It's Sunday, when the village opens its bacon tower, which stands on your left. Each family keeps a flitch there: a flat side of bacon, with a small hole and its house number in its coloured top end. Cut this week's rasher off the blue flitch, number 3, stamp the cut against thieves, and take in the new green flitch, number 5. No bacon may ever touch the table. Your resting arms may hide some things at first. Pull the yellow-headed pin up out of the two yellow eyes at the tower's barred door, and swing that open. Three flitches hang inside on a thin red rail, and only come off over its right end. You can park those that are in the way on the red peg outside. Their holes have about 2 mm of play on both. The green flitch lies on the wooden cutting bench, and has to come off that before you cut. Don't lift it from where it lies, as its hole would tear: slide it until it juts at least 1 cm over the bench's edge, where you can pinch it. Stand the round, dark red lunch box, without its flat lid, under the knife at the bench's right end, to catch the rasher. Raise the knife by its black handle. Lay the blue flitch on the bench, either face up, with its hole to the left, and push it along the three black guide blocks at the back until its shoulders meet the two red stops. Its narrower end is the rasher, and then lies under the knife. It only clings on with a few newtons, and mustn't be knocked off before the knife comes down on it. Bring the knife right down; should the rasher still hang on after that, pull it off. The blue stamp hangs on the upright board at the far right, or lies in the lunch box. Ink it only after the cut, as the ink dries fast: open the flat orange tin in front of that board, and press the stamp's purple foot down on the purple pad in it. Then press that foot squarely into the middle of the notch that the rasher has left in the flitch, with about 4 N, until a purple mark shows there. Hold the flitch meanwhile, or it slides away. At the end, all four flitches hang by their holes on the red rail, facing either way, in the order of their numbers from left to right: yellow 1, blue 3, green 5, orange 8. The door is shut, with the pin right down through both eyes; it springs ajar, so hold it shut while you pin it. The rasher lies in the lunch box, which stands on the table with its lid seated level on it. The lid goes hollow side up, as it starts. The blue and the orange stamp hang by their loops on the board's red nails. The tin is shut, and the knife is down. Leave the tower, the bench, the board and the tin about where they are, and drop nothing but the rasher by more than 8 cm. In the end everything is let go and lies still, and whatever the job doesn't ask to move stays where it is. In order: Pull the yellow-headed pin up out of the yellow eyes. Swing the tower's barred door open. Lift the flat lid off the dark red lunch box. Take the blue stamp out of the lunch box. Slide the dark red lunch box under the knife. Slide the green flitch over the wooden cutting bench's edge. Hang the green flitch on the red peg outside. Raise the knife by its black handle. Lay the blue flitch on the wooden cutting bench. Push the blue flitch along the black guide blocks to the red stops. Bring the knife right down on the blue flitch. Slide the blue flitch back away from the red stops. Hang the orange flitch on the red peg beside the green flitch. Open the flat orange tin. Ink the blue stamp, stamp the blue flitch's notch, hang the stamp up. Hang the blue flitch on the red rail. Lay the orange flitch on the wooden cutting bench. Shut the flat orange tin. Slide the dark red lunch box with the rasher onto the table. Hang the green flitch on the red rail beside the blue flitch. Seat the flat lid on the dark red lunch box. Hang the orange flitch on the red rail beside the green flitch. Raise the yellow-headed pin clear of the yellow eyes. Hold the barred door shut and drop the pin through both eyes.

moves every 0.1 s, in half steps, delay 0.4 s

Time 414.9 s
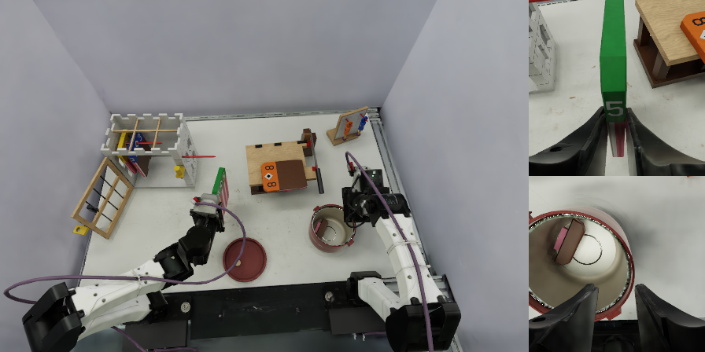C561 R565719331497590544600503501033 L464704339515517597599499485014

L438552468481516517490
L446544474483522513490
L435544484485520513490
L435538488489518509490
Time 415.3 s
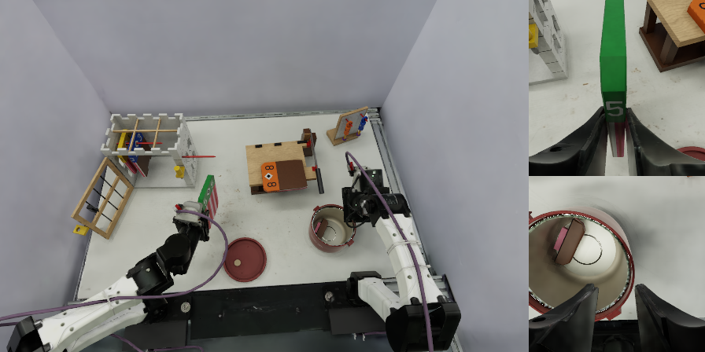C561 R565719331497590544600503501033 L453702332520518596598497481014

L450534495491520509490
L464540502489524509490
L469538512493526512490
L471526520499526510490
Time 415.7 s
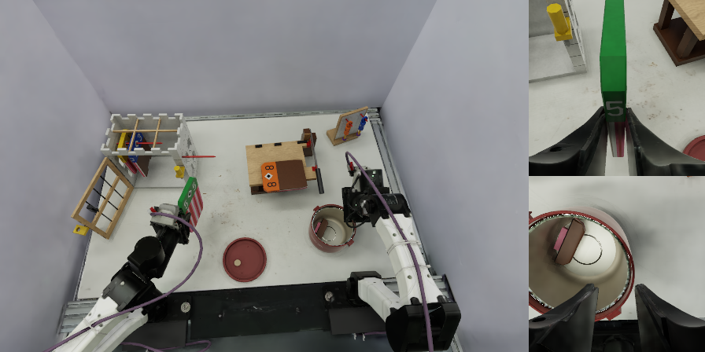C561 R565719331497590544600503501033 L440699331520515597598496481014

L468516534505524512490
L465508546509520513490
L460500554513516513490
L456506555513506509490
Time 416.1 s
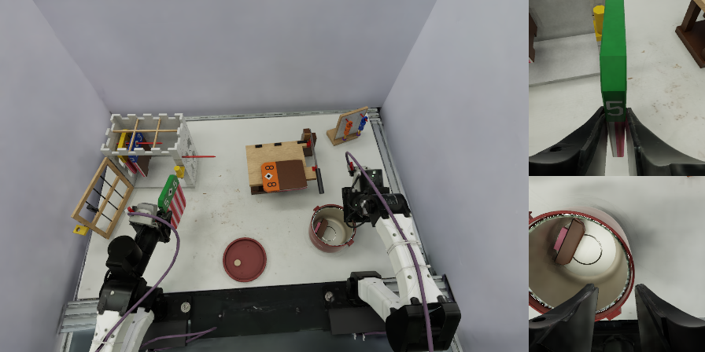C561 R565719331497590544600503501033 L428700333518517597598499482014

L450512557512498505490
L449520553508490503490
L462520554508492501490
L480518555512496499490
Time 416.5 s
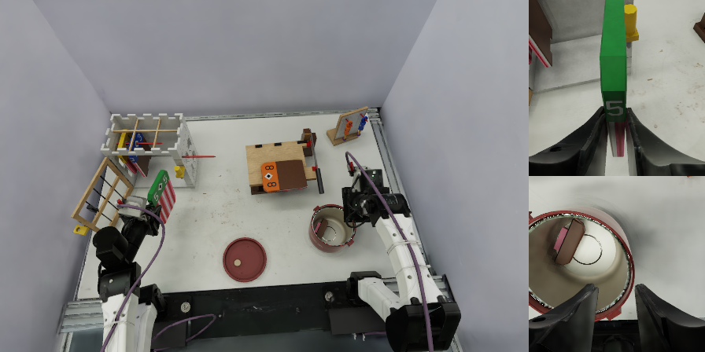C561 R565719331497590544600503501033 L419702340519517597598502481014

L495512554514498499490
L503504554518498499490
L511498553520500499490
L511496553522500497490
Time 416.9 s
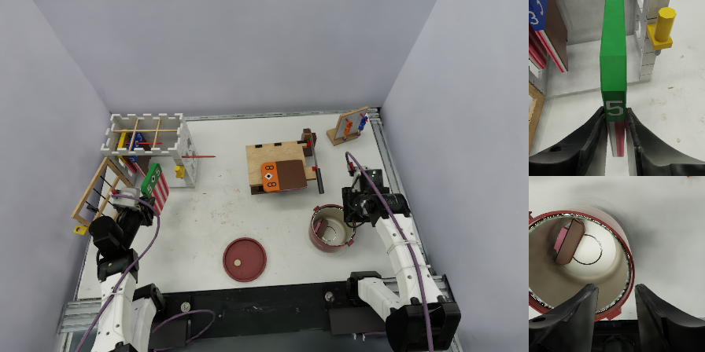C561 R565719331497590544600503501033 L413706348515517597599501484014

L507500551520498497490
L507502551518498495490
L509500551518498497490
L509496551520498497490
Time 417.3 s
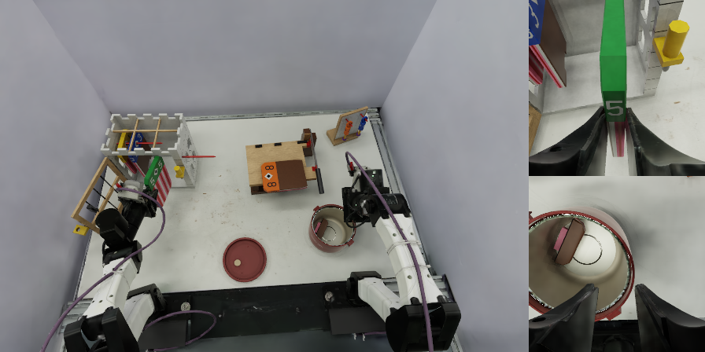C561 R565719331497590544600503501033 L414708356517512598599501483014

L507492555520496497490
L504486558520496497490
L504486562516496497490
L504490564510496497490
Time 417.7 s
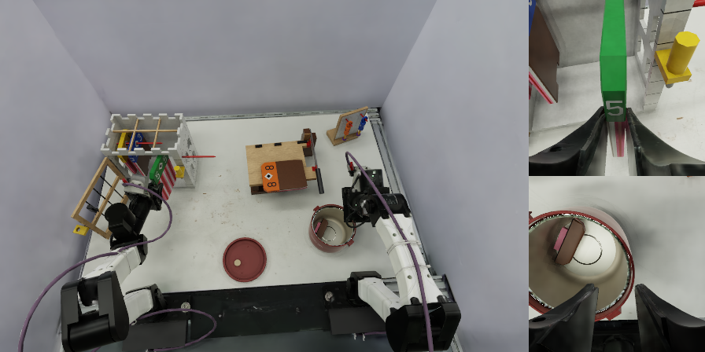C561 R565719331497590544600503501033 L416712363518509598598499482014

L506492565506496498490
L506494565
L503494544
L490494537502486498490
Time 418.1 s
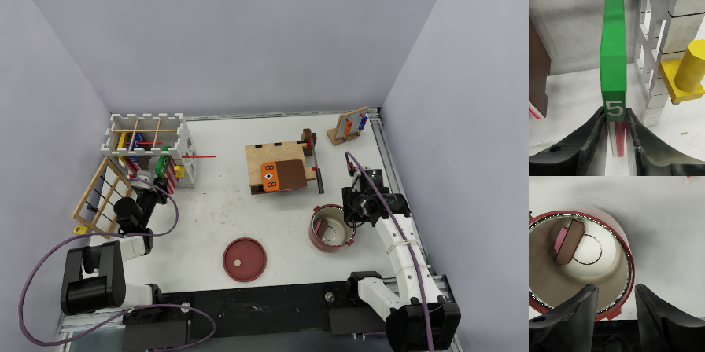C561 R565719331497590544600503501033 L417715371518506598598498482014

L480494531502478498490
L476492535502474498490
L476500531500476498490
L485508521498482498490
